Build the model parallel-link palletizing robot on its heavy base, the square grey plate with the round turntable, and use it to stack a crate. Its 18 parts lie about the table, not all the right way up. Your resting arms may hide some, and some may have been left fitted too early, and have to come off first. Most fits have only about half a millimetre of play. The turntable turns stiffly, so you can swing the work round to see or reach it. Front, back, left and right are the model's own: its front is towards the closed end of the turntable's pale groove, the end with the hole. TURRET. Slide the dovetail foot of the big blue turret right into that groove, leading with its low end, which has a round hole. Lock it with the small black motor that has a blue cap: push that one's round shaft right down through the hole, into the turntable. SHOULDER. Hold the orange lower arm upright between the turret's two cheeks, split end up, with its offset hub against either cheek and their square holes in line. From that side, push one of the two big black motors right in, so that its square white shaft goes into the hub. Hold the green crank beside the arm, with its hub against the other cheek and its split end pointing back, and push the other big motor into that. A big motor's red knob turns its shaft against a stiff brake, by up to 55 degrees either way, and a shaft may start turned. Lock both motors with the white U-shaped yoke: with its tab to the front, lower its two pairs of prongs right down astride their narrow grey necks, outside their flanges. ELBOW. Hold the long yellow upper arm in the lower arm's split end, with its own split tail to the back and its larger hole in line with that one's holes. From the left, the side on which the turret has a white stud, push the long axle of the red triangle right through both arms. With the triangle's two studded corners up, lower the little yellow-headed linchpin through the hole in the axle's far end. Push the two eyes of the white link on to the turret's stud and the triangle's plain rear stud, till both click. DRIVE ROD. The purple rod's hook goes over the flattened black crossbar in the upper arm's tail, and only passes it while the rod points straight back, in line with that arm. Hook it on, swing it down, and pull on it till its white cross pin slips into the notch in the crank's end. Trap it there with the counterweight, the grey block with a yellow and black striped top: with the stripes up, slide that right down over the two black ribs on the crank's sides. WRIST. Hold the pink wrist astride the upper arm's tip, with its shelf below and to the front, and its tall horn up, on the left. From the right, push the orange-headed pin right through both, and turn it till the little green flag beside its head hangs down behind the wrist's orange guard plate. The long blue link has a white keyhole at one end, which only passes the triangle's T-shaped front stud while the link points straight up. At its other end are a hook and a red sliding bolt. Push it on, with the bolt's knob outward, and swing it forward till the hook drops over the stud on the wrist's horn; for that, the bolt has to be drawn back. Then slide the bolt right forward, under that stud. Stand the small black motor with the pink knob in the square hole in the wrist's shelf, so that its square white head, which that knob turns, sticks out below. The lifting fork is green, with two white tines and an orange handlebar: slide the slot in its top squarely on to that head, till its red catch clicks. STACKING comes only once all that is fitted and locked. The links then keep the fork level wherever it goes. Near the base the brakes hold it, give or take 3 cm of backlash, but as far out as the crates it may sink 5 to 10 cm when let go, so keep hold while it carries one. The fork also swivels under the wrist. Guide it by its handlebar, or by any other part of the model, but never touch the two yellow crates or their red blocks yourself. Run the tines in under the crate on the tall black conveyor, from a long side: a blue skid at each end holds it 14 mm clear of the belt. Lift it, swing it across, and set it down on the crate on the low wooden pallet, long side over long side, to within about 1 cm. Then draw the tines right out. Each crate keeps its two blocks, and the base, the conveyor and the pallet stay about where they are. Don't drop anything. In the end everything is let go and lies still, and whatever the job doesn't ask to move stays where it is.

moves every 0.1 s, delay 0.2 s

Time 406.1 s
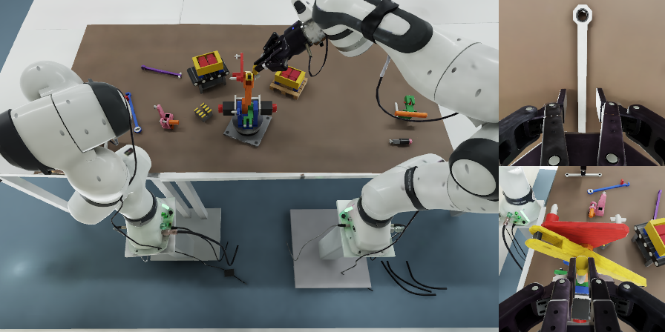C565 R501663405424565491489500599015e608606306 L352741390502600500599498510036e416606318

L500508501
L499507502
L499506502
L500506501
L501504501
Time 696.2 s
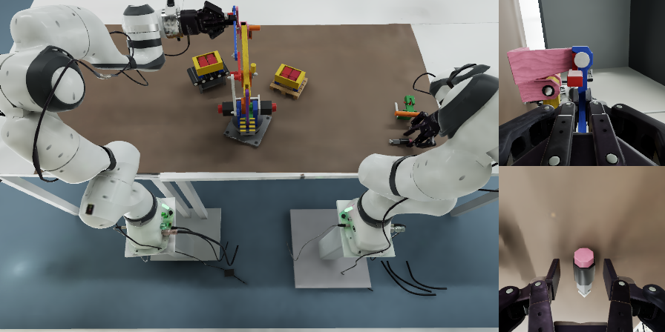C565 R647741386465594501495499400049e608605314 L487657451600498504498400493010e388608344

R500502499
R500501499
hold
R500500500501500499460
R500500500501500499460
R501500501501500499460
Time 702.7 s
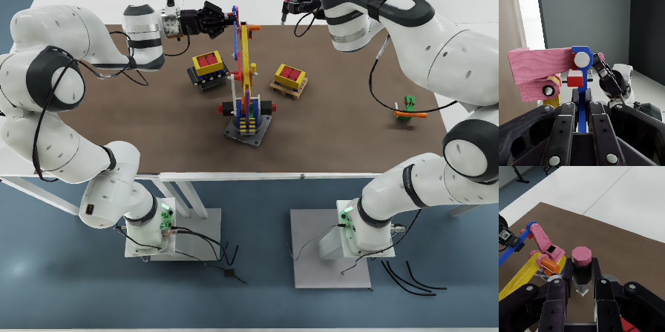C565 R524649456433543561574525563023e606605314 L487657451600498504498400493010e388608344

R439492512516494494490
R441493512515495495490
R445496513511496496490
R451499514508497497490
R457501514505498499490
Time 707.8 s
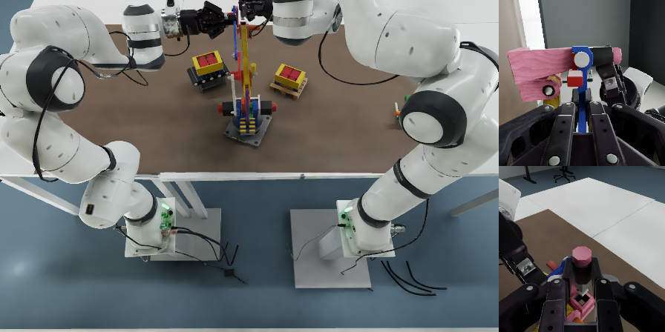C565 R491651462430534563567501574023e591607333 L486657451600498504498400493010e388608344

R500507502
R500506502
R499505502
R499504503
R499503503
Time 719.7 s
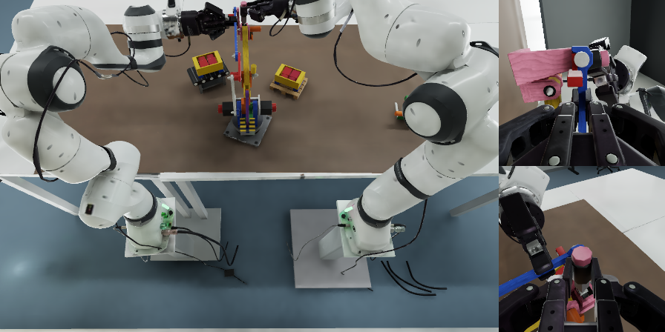C565 R492655461416538539544507589022e594607334 L487658451600498503498400493010e389608344

R498503505
R498503505
R498502505
R497502505
R497502505
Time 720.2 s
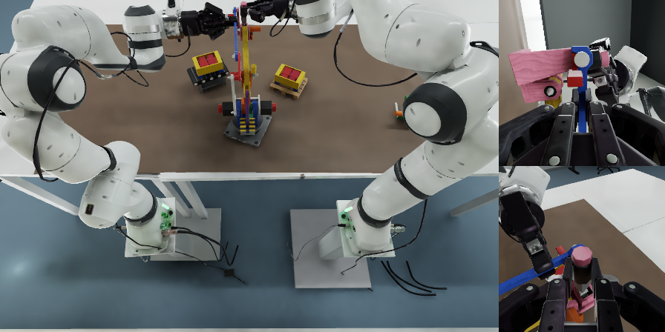C565 R492655461416538539544505590022e594607334 L487658451600498504498400493010e389608344

R497501504
R497499504
R497498503
R498497503
R498497502
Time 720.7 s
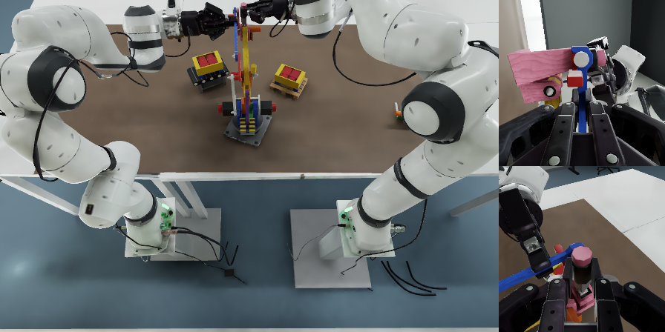C565 R491656461416537539544506590022e594607335 L487658451600498504498400493010e389608344

R499498501
hold
hold
hold
hold
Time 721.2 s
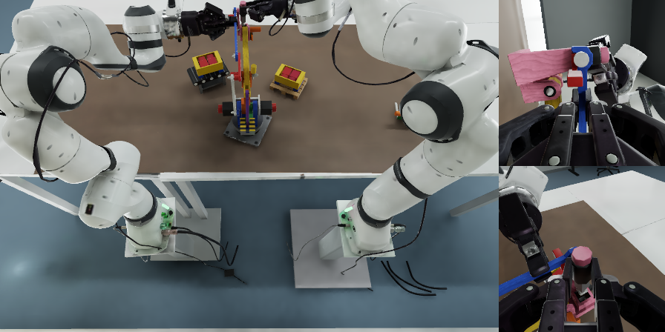C565 R491655462416537539544505590022e594607335 L487658451600498504498400493010e389608344

R501500499
R502500499
R503499498
R503499498
R503499498
R504499498
R504500498
R503500497
R503501497
R502501496
R502501496
R502501496
R502501496
R502501496
R502501496
R502500497
R501499497
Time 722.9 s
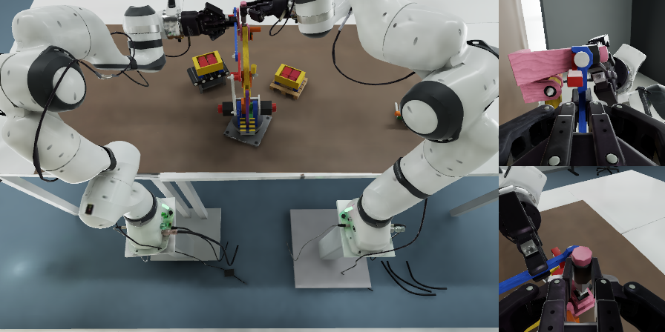C565 R491656462416537539544506589022e594607335 L487658451600498504498400493010e389608344

R501498497
R501498498
hold
hold
hold
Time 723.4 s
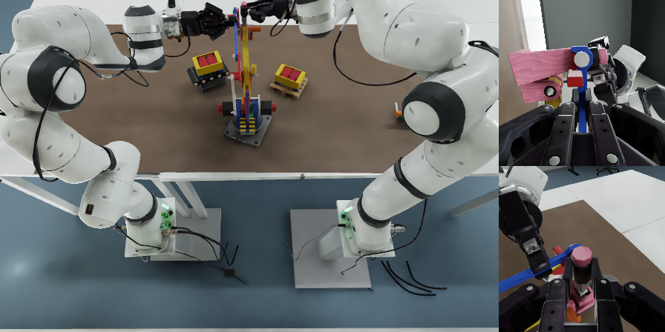C565 R492656461416537539544506589022e594607335 L487658451600498504498400493010e389608344

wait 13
R499501501
R499502501
R499502501
R499503501
R499503501
R499504501
R499505501
R499505501
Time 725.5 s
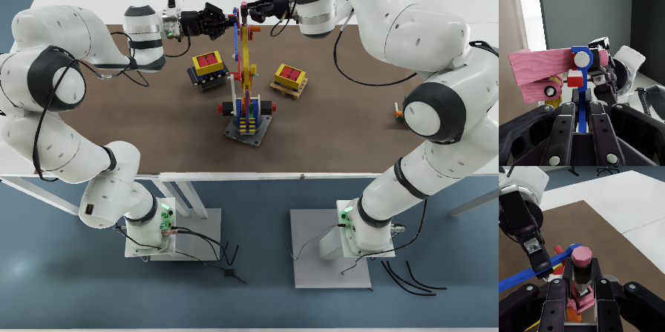C565 R492656461416537539544505590023e594607334 L487658451600498504498400493010e389608344

R499505501
R499505501
R499505501
R499506501
R499506501
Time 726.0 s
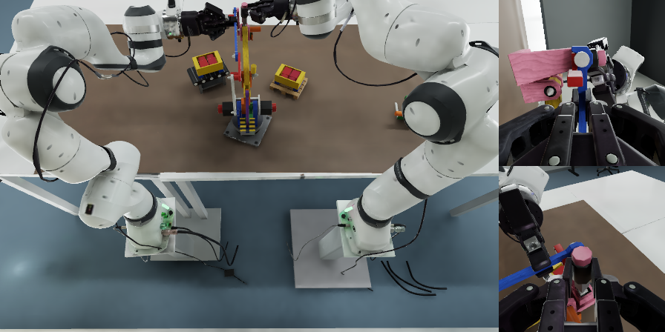C565 R492656461416537539544505590023e594607334 L487658451600498504498400493010e389608344

R499506501
R499505501
R499505501
R499505501
R499505501
R499504501
R499504501
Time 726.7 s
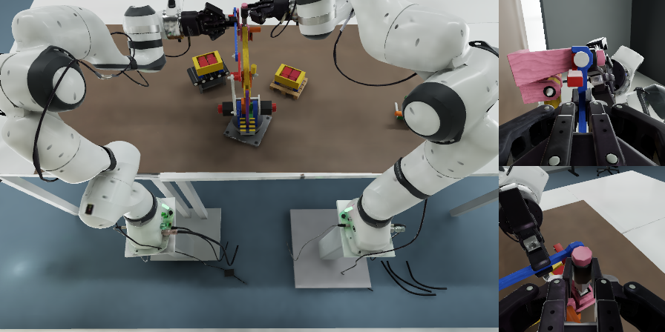C565 R492657461416536539544505590023e594607334 L487659451600498504498400493010e389608344

R499503501
R499502501
hold
R499498500
R499494500
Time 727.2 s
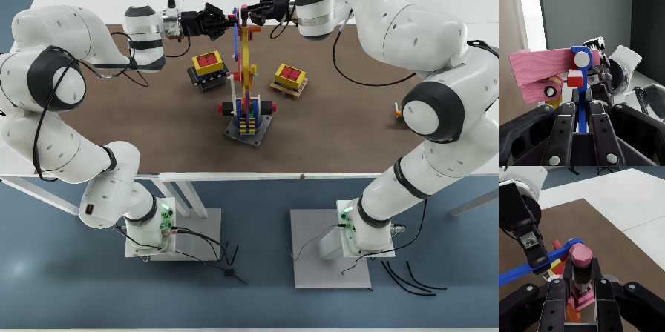C565 R492659461416537539544506590023e594607335 L487659451600498504498400494010e389608344

R500493500
R500493500
R500494500
R500495499
R500496499
R500498499
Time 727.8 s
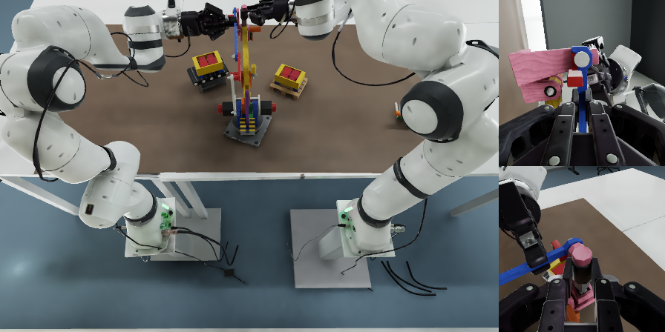C565 R492658461416537539544506590023e594607335 L487659451600498504498400494010e389608344

R501499498
hold
hold
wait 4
R501501498
R501502499
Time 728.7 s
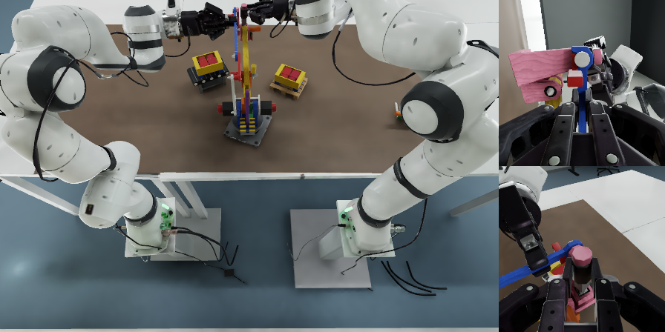C565 R492657462416537539544505590023e594607335 L487658451600498504498400493010e389608344

R500502499
R500502499499503499490
R500501499499507498490
R499501499498510498490
R498500498498512498490
R498500499498512498490
R499500500498512499490
R500500501497512499490
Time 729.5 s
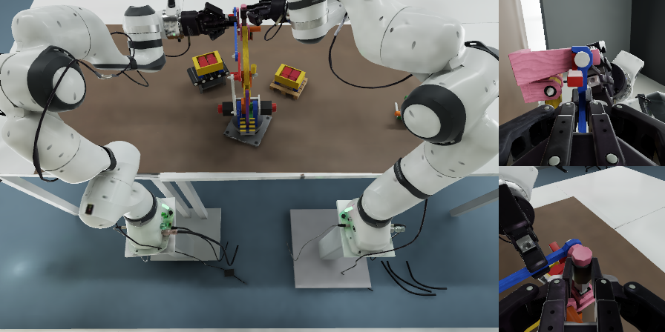C565 R491658461421539547552504585023e593607334 L487658451600498504498400493010e389608344

R499501501497512499490
R499501501498508500490
R497502501498504500490
R497503502
R497504502
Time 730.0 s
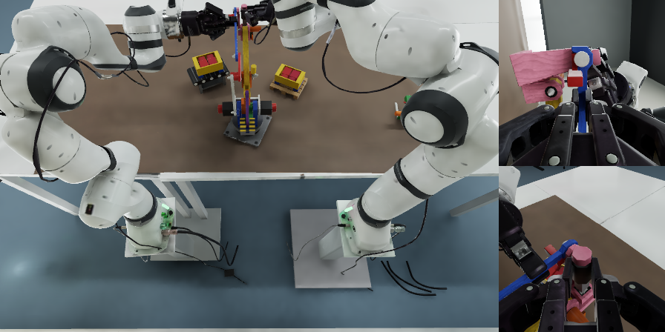C565 R492658461429541557564505577023e592607333 L487658451600498503498400493010e389608344

R497504502
R497505502
R497506502
R497506502
R497507502
R497508502
R497509502
R497510502
R497511502
R497512502
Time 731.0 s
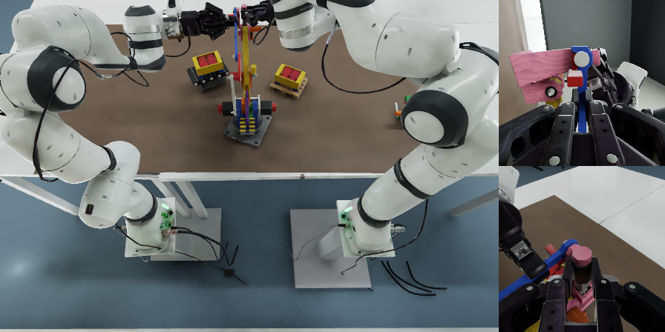C565 R492658461429541557564505576023e592607333 L487658451600498503498400493010e389608344

R497511502
R497511502
R497510502
R496510502
R496510502
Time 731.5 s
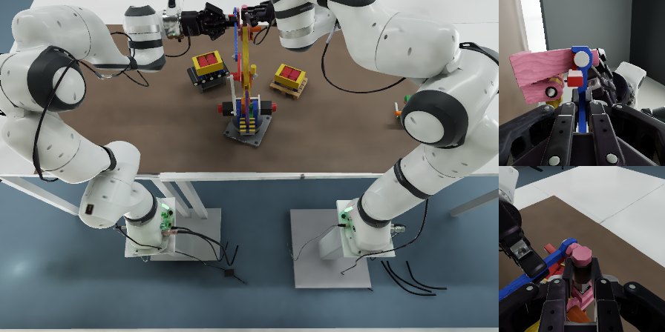C565 R492658461429541557565506576023e592607333 L487658451600498503498400493010e389608344

R496509502
R496507502
R497505502
R500500500 L500500500
R500500500
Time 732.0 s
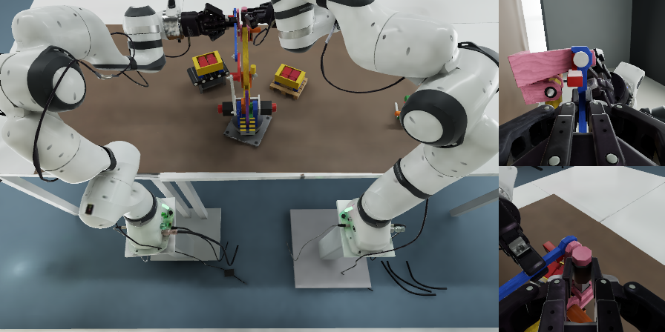C565 R492660461429542557565506576023e591607333 L487659451600498504499400494010e389608344

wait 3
R499500501
hold
R498501502
R498502502
R498503502
R498504502
R498504502
R498505501
R498506501
R498506501
R498507500
R499508500
R499508500
R499509501
R500510501
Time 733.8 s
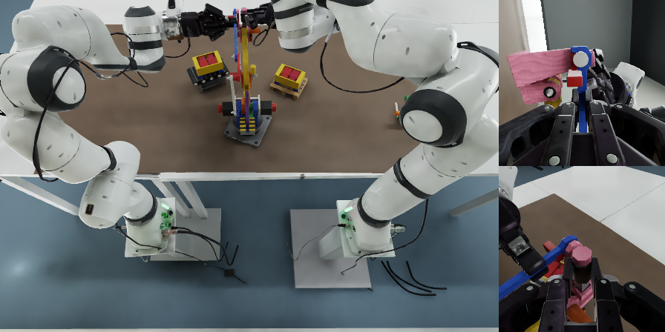C565 R492660461429542557564506576023e591607333 L487659451600498504499400494010e389608344

R499511501
R499512502
R499512502
R498513502
R498513502
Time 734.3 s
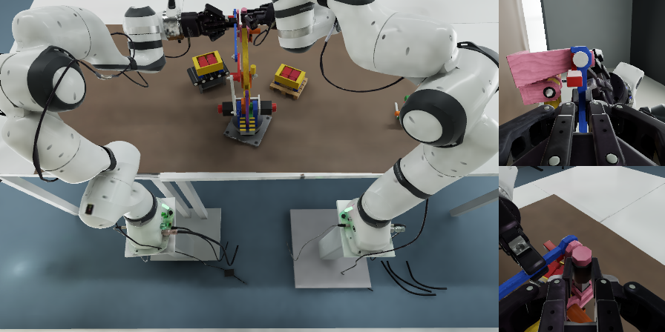C565 R492661461429541557564506576022e591607333 L487659451600498503499400493010e389608344

R498512502
R499512501
R499511501
R499511501
R499511501
R499511501
R499511501
R499510502
R498508503
R497507503
R497506504
R496505504
R496505505
R496506505
R496507505
R496508505
R495508504
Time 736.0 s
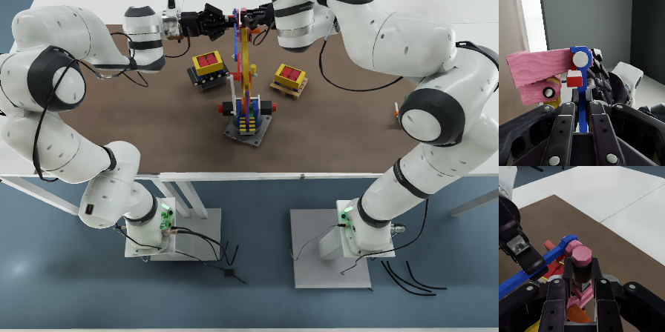C565 R491661461429541557564506576023e591607334 L487659451600498504499400493010e389608344

R496509503
R496510503
R497511503
R497512503
R497513503
R497514503
R497514503
R497514503
R497514503
R497514503
R497513503
R497513503
R497513503
R497513503
R497512503499502499490
R497511504498504499490
R497511504497507497490
R496510505496508496490
R495508505496506496490
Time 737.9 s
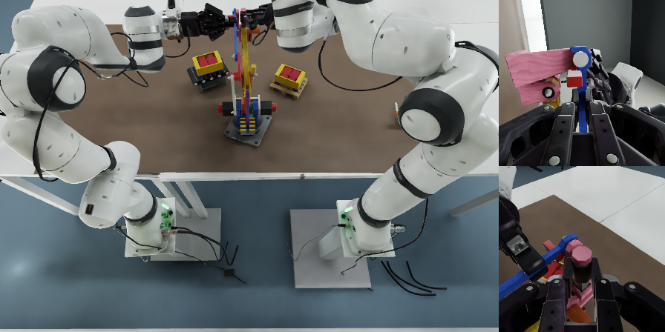C565 R491661461430541558565506575023e591607334 L487659451600498504499400493010e389608344

R495502504497503498490 L498506499
R497502502497498500490 L499505498
R498503502497495501490 L500505498
R498502502497492503490 L500504498
R499502502498490505490 L501504497
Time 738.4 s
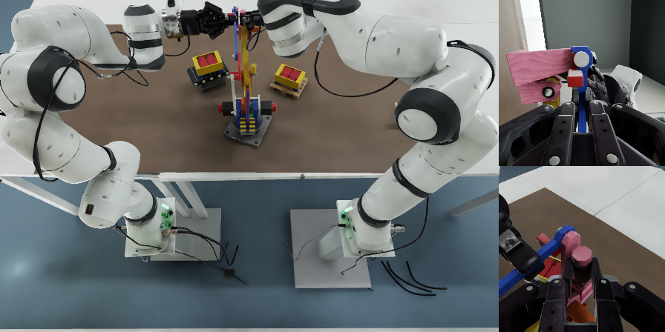C565 R491663462434546559569506572023e589608335 L487658451600498504498400493010e389608344

R500501501501492505490 L502503497
R501499500503494505490 L502501497
R501499500503499503490 L502501497
R500499500502503501490 L502500497
R500499501501505499490 L502500497
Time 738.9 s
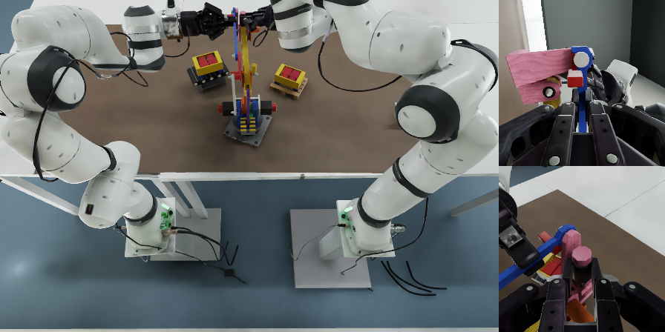C565 R491665462427543553563509577023e590608336 L486659452600498504499400494010e389608344

R499499501500507497490 L502500497
R499499501500504498490 L501500498
R498499502
R498499503
R498499503
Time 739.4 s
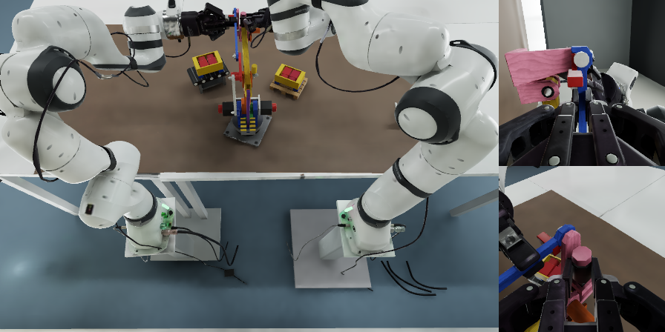C565 R491665461430543557566508575023e590608335 L487659451600498504498400494010e389608344

R498499503
R498499503
R498499503
R498499503
R498499502
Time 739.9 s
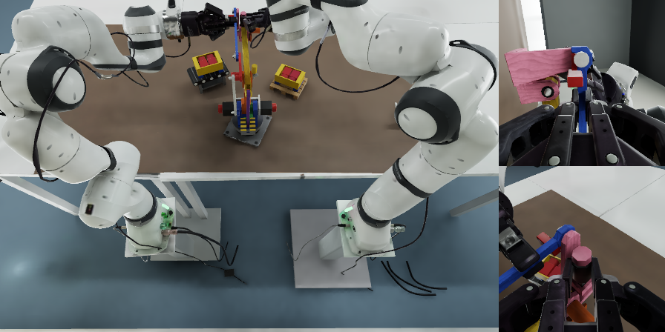C565 R491665461431544557566508574023e590608335 L487659451600498504498400494010e389608344

R498499502
R499500502500499501490
R500500501501499502490
R500500500501498502490
R501501500502498503490
R501502499502498503490
R501502499503498503490
R501502499502499502490
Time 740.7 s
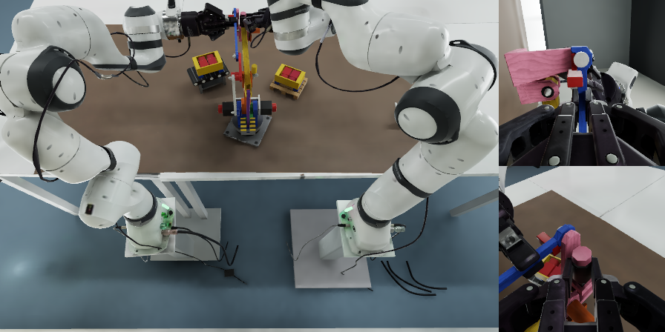C565 R491665461430543557566508575023e590608335 L487659451600498503498400493010e389608344

R501502500501500501490
R501502500
R501503500
R501504500
R501504500
R501504500
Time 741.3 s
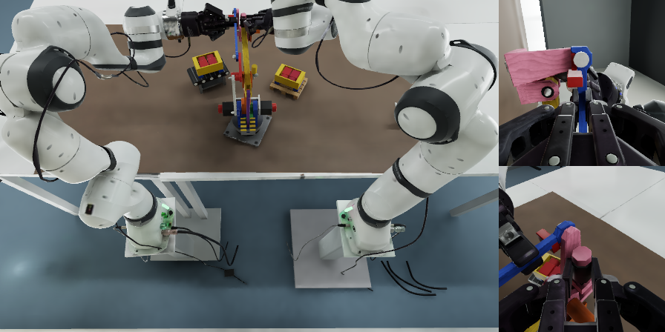C565 R491666461430542557566508575023e590608336 L487659451600498503498400493010e389608344

R501503500
R501503500
R501503501
R501503501
R501503501
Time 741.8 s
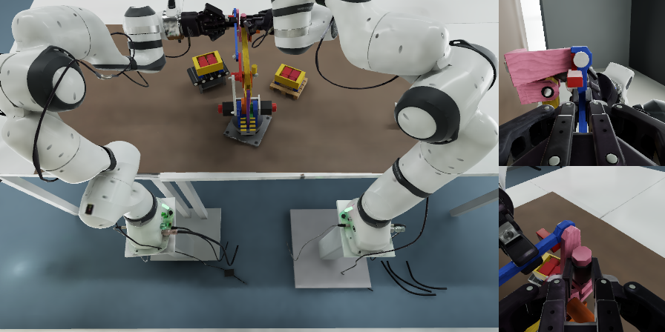C565 R491666461430542557566508575023e590608336 L487659451600498503498400493010e389608344

R501502501
R501502501
R501502501
R501502501
R500501500
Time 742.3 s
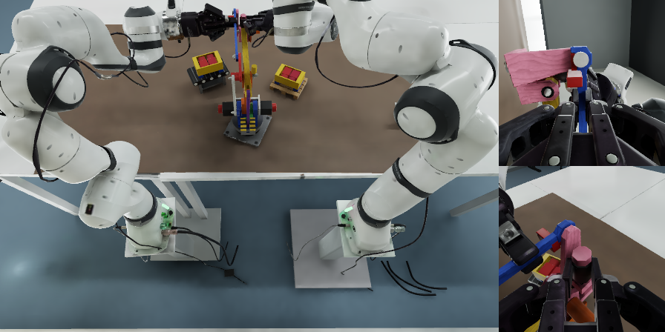C565 R491666461429541558566508575023e590608336 L487659451600498503498400493010e389608344

R500500500
R500500500500500500514
R500500500500500500509
R500500500500500500509
hold
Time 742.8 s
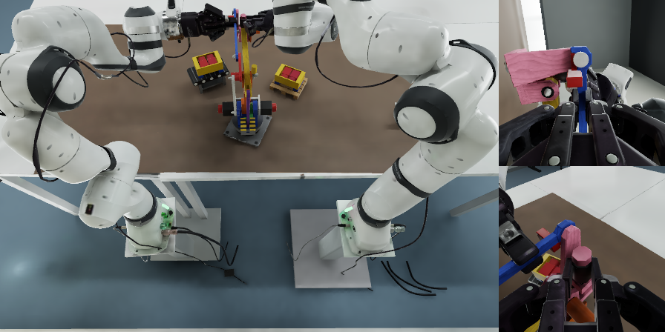C565 R491666461429541558566508575026e589608336 L487659451600498503498400493010e389608344

R498496497
R498495497
R498495497
R498495497
R498495497
R498495497
R498495497
R498496497
R504491492
R511488487
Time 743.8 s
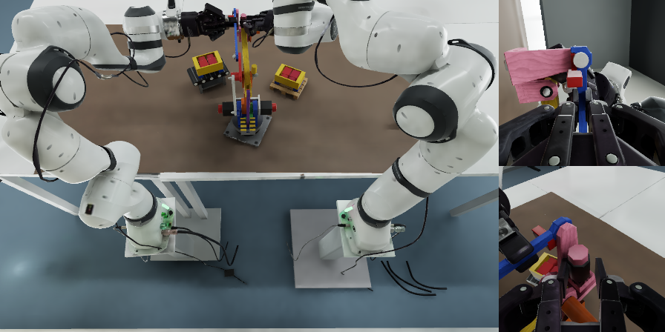C565 R491667462430541558566508575031e589608336 L487659451600498503498400493010e389608344

R519483482
R527481477
R540483474497501500500 L500503499
R548485471494502502500 L499503500
R556495472489504505500 L499503499
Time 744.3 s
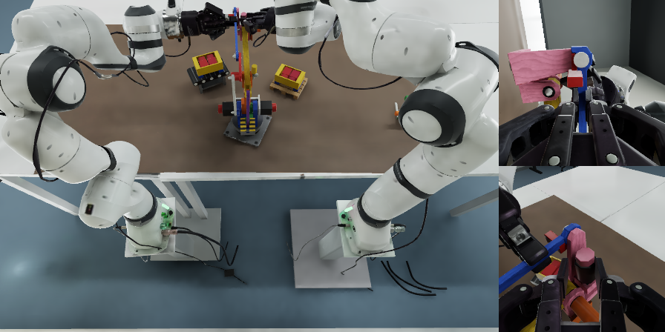C565 R492662459429540558565507575031e592607332 L487658451600498503498400493010e389608344

R562505476485505507500 L499503499
R560511481485505507500 L499503499
R560516484483506507500 L499503499
R559518485482506508500 L500502498
R554517486483506507500 L500502498
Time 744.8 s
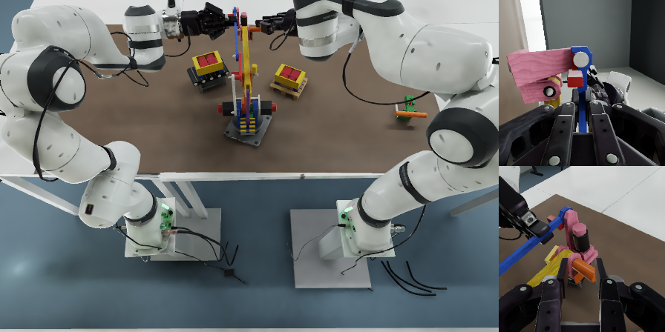C565 R506660451428542555567521571031e601605321 L487658451600498504498400493010e389608344

R555517485483506508500 L500502498
R556516484482507508500 L500502498
R553515484483507507500 L500502498
R554515483483507507512 L500502498
R555516482482507508512
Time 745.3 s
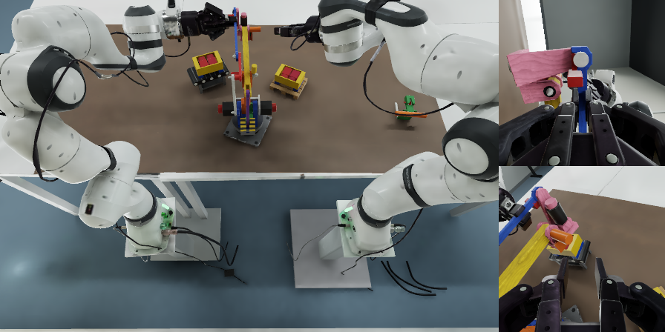C565 R521666448427546551568542560031e607605314 L487659451600498504498400493010e389608344

R552515483483507507511
R554515483482508507500
R555516482482508507500
R550515483483507507500
R552515482482508507500
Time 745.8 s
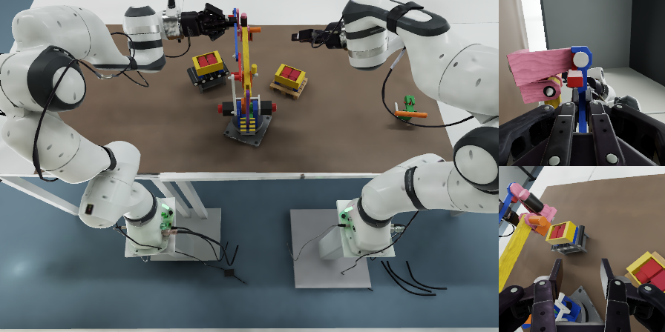C565 R536671444427549547568559544043e612606307 L487659451600498504498400494010e389608344

R554516481481508507500
R550515482483508506500
R551515481482509506500
R549515481482509506500
R547515481483508506500
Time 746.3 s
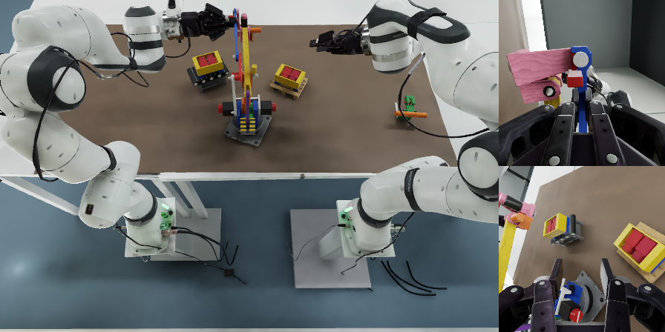C565 R551676441426551543565572525043e614607302 L487659451600498504499400494010e389608344

R537511484488506504500
R533510485489506503500
R528509485490505502500
R527508485490505502500
R526507486491505502500
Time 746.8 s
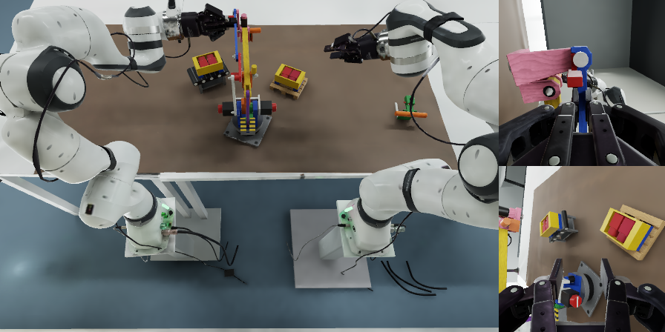C565 R563680438425553540561579509043e614608299 L487659451600498504499400494010e389608344

R525506487492504502500
R523506487493504502500
R521505487493504501500
R521506487494504501500
R520506487494504501500
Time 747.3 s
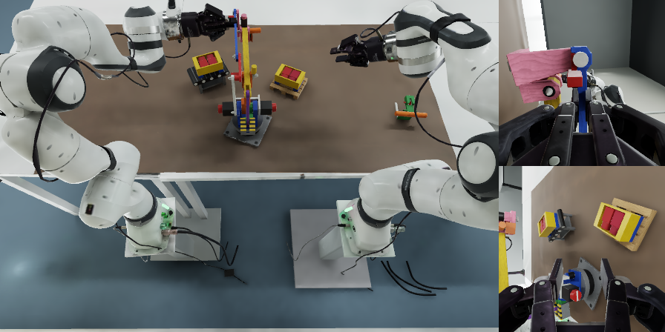C565 R568682436425554538559581500043e614608299 L487659451600498504498400494010e389608344

R518505487495503501500
R516504488495502500500
R513502489496502500500
R512502490497502500500
R511501490497502500500
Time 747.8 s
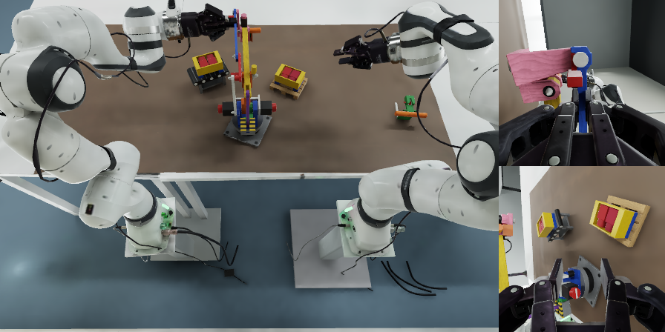C565 R571683436425555538558582496043e614608298 L487659451600498504498400494010e389608344

R511501490498502500500
R510500491
R507500492
R503500495
R500500498
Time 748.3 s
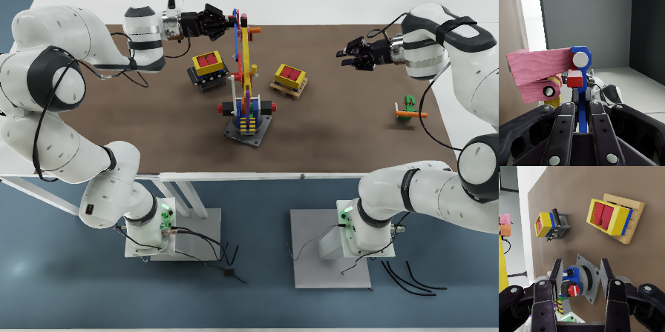C565 R573684434426556538558581494043e614608297 L487659451600498503498400493010e389608344

hold
R499501502
R500502503
R500502503
R500502503
R500502503
R500502503
R500502503
R500502503
R500502503
R500501503
R500502503
R500501503
R500501503
R500500503
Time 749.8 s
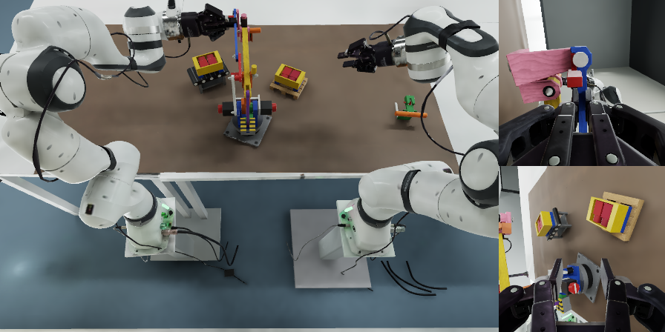C565 R574684432426555538557582493043e615609295 L487659451600498503498400493010e389608344

R500499502
R499499502
R513503498494502501500
R527508494489505503500
R533510493486506504500
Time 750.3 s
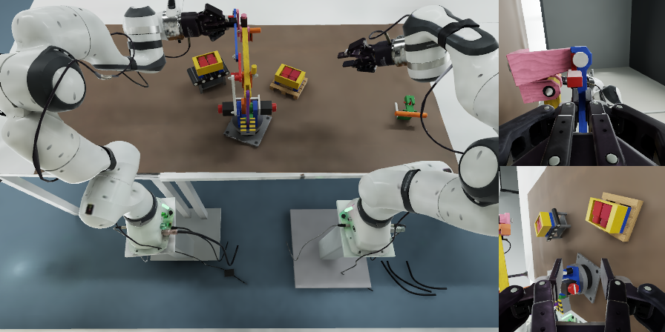C565 R574684433426556538558581493043e614609296 L487659451600498503498400493010e389608344

R541511491484508506500
R543513489482509507500
R539512489483508506500
R540512488482508506500
R541513488481509506500
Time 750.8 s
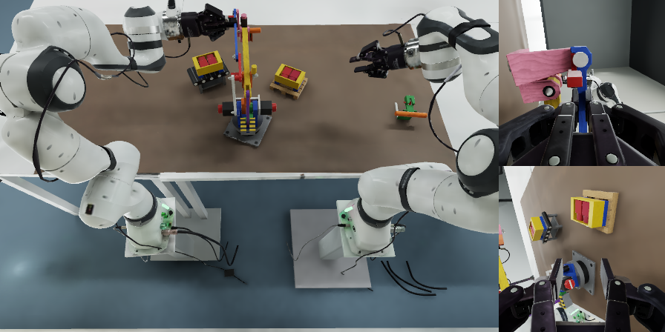C565 R587689431427559535553581475043e614608297 L487659451600498503498400493010e389608344

R537511489483508506500
R539512489482509506500
R540513488482509506500
R538512489483509505500
R539512488482509505500
